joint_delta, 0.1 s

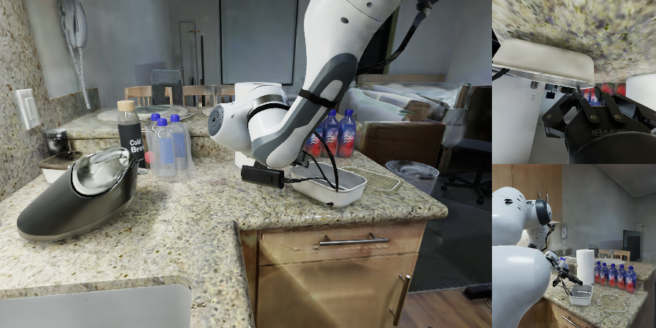R joints 44 45 -11 -93 -57 110 124, 635 189 70, 38 -79 -49, 84 51 -17, 39. Camera -73 533 360, 91 -23 -36, -24 -97 1

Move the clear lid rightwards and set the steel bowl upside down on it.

R494518498507495525525462
